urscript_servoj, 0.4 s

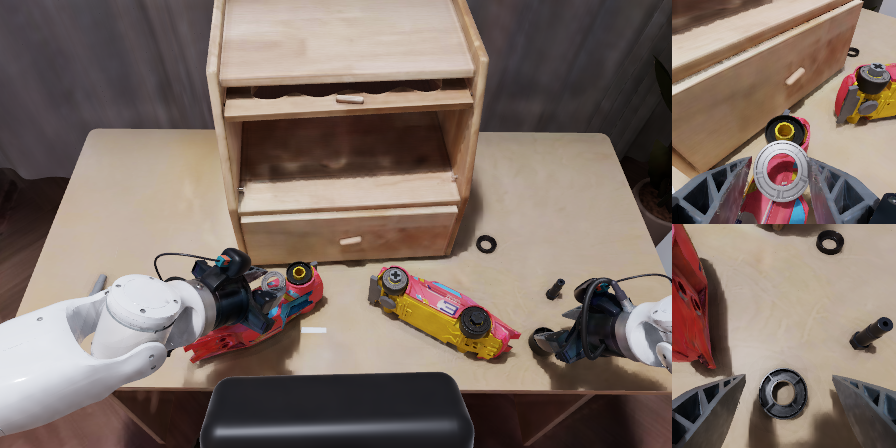R joints -24 7 -13 -108 62 20 17, 343 -374 65, 44 30 -85, 57 -82 0, 64. L joints 51 -18 -19 -128 -69 25 14, 391 89 143, 57 -53 -63, -68 -73 0, 37. Camera -4 2 853, 58 -2 -81, -2 -100 1
servoj([-0.4131, 0.1282, -0.2189, -1.8910, 1.0809, 0.3429, 0.3001]) # right
rq_move(66) # right
servoj([0.8836, -0.3206, -0.3394, -2.2345, -1.2035, 0.4361, 0.2501]) # left
rq_move(145) # left

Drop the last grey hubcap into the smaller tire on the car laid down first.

servoj([-0.4928, 0.1300, -0.1529, -1.8977, 1.0886, 0.3389, 0.2922]) # right
rq_move(64) # right
servoj([0.9023, -0.3471, -0.3239, -2.1983, -1.1685, 0.4065, 0.2356]) # left
rq_move(255) # left
